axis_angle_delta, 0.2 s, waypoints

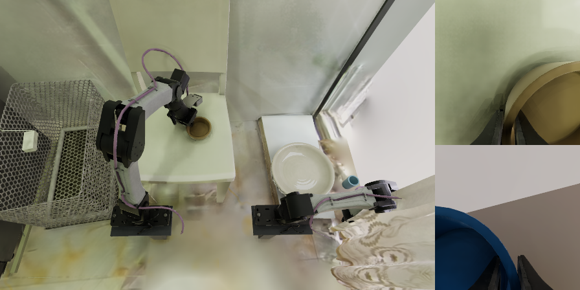R 39 -712 40, 0 -63 -78, -97 20 -16, 12. L 348 89 407, 5 -28 -96, -51 -83 21, 8. Camera -172 -3 1232, 46 -2 -89, -1 -100 2

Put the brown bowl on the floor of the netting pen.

right position: 0.0 -0.1 3.9; rotation: 0.63 0.65 0.42 1.0; gripper: 0.0
left position: 0.0 0.6 3.5; rotation: 0.67 -0.74 0.07 0.4; gripper: 0.0
